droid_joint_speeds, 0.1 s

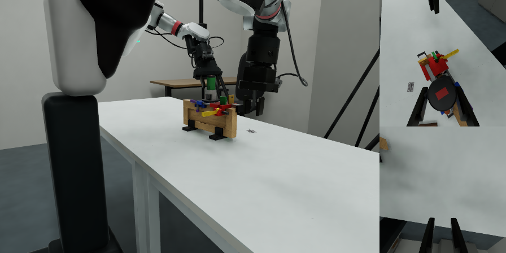R joints -39 -74 30 -111 -73 86 -59, 279 -313 171, 5 3 -100, 24 -97 -2, 30. L joints -93 56 -90 -73 -38 -53 8, 378 51 212, -30 -77 -57, -93 37 0, 47. Camera -296 -916 328, 49 83 -25, 86 -51 0

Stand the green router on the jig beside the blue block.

[0.00, 0.00, 0.00, 0.00, 0.00, 0.00, 0.00, 0.40, -0.01, 0.05, 0.01, 0.02, 0.02, -0.06, 0.03, 0.05]
